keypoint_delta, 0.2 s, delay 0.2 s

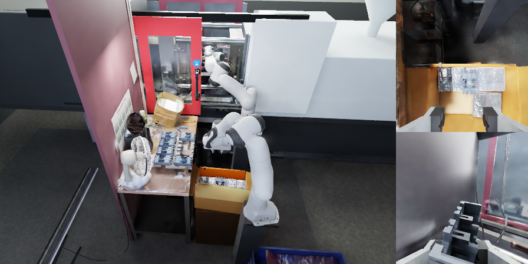R 114 1075 2510, -42 32 85, 90 0 45, 33. L 147 1314 1333, 2 100 1, 99 -2 -10, 41. Camera 1460, 0 64 77, 100 0 0

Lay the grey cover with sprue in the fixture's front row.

R498482401527506513511514495 L500500500504500499496500500
